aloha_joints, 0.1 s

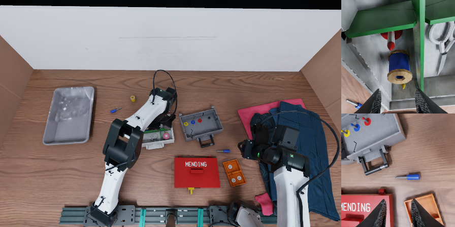R joints -20 64 52 -56 -22 -9, 250 -276 175, 47 23 -85, -6 -96 -29, 22. L joints -29 134 109 -76 -21 63, 389 118 62, 1 40 -91, -100 4 1, 31. Camera 41 18 876, 45 -1 -89, 0 -100 1
[-0.503, 2.342, 1.903, -1.327, -0.363, 1.100, 0.34, -0.351, 1.114, 0.909, -0.972, -0.392, -0.151, 0.25]

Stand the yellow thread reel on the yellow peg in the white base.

[-0.438, 2.292, 1.987, -1.351, -0.300, 0.955, 0.33, -0.351, 1.114, 0.909, -0.972, -0.392, -0.151, 0.25]
